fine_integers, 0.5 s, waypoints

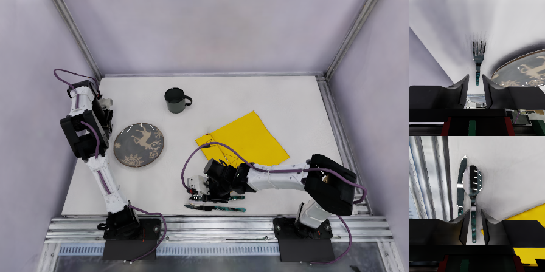R 114 9 23, -2 51 -86, 100 7 2, 30. L 381 481 39, -5 3 -100, 0 -100 -3, 36. Camera -169 26 956, 51 2 -86, 0 -100 -2
11393,891,2259,-18474,-19865,-5233,2951,38145,48118,3868,-31103,56,852,3615

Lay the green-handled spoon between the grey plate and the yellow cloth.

10994,1291,1459,-18517,-19928,-5092,2958,35642,46623,11868,-30855,-418,-1730,3670
